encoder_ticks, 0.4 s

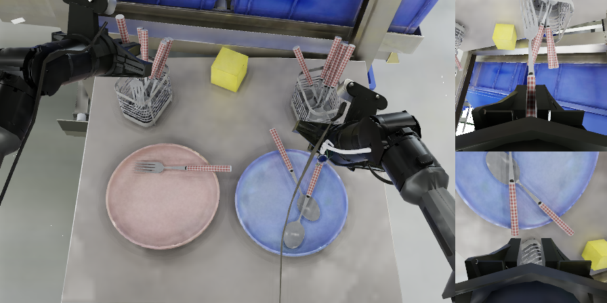R joints 15 93 -71 7 50 32, 370 -183 117, 35 16 -92, 31 91 28, 24. L joints -12 100 -98 -17 44 17, 484 152 243, 68 -38 -63, 41 90 -10, 9. Camera -2 8 860, 44 -3 -90, 1 -100 3
2213,3101,1240,2126,2614,2415,24,1907,3184,932,1854,2551,2242,9

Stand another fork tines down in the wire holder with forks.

2217,3128,1262,2126,2642,2419,23,1922,3195,891,1830,2514,2333,0
